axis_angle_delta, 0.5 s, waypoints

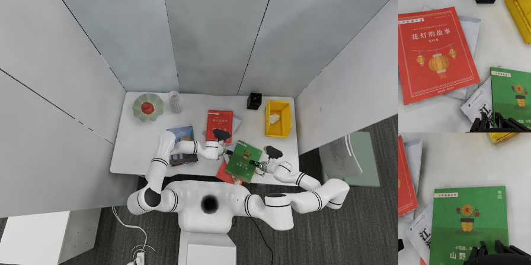R 231 -273 60, 23 18 -96, -34 -90 -25, 19. L 298 -111 83, 19 -34 -92, -34 -90 26, 12. Camera 16 49 1310, 30 1 -95, 6 -100 0

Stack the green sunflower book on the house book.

right position: -1.2 -3.5 -1.2; rotation: -0.09 0.12 -0.99 3.2
left position: -0.8 -3.5 -3.0; rotation: 0.22 -0.49 -0.84 3.0; gripper: 1.2
